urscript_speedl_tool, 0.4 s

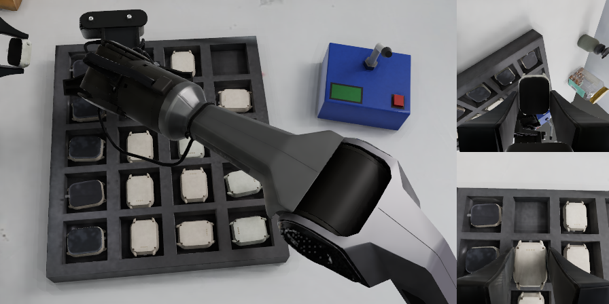R -106 644 397, -6 86 50, 99 1 11, 37. L -251 566 394, 50 77 40, 15 -53 84, 37. Camera 724, 4 91 41, 100 -5 0

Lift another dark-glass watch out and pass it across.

speedl(in_tool([-0.026, -0.006, 0.044, -0.01, 0.03, 0.01]), a=5) # right
rq_move(187) # right
speedl(in_tool([0.000, 0.000, 0.000, 0.00, 0.00, 0.00]), a=5) # left
rq_move(188) # left
